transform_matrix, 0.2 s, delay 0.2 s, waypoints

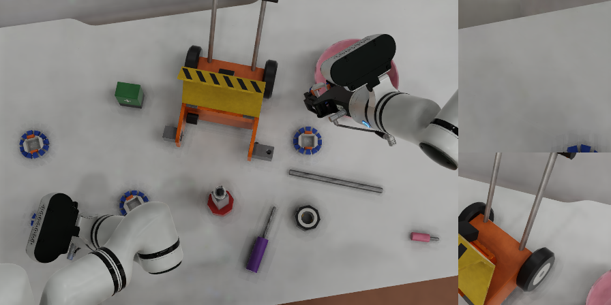R 454 -195 120, 51 23 -83, 40 -91 -1, 39. L 323 305 16, 27 65 -71, 93 -38 0, 52. Camera 152 9 975, 25 -4 -97, -15 -99 0
right matrix: 0.762 0.404 0.505 0.454 0.333 -0.915 0.229 -0.195 0.555 -0.007 -0.832 0.120; gripper: 0.039
left matrix: 0.269 0.925 0.268 0.323 0.658 -0.379 0.650 0.305 0.704 0.002 -0.711 0.016; gripper: 0.052

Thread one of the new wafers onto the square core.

right matrix: 0.782 0.375 0.498 0.496 0.309 -0.927 0.212 -0.250 0.541 -0.012 -0.841 0.109; gripper: 0.000
left matrix: 0.270 0.925 0.268 0.325 0.655 -0.381 0.653 0.305 0.706 -0.001 -0.709 0.017; gripper: 0.011
